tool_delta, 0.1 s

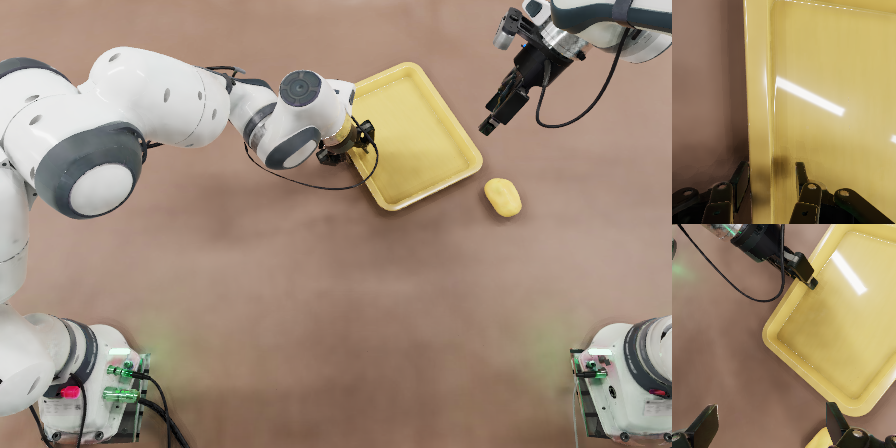R 261 795 501, -46 84 -28, 33 46 83, 84. L 27 1010 551, 31 94 15, 84 -34 43, 39. Camera 1029, -2 94 35, 100 2 0

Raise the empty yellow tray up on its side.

R500500500500500500499 L500497500501500500501
